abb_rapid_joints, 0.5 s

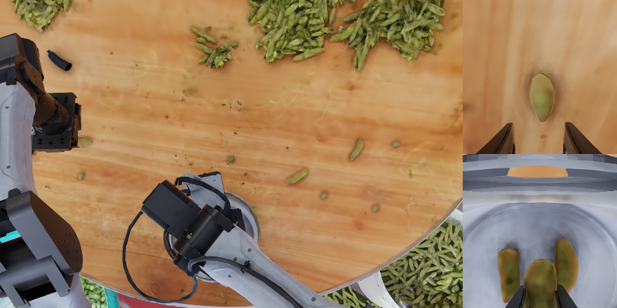R joints 53 120 88 -51 6 39, 268 103 39, 16 2 -99, 23 -97 1, 17. L joints 20 139 122 -73 0 -72, 442 379 46, -1 0 -100, 100 3 -1, 32. Camera 192 28 836, 26 6 -96, 2 -100 -6
T_ROB_R: MoveAbsJ [52.6,120.5,87.6,-50.7,6.2,39.1], vmax, fine, tool0;
T_ROB_R: g_MoveTo 16.7;
T_ROB_L: MoveAbsJ [19.8,139.3,121.8,-72.9,0.2,-71.6], vmax, fine, tool0;
T_ROB_L: g_MoveTo 31.7;

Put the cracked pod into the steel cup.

T_ROB_R: MoveAbsJ [52.5,119.5,89.4,-53.6,5.6,40.8], vmax, fine, tool0;
T_ROB_R: g_MoveTo 32.2;
T_ROB_L: g_MoveTo 32.4;
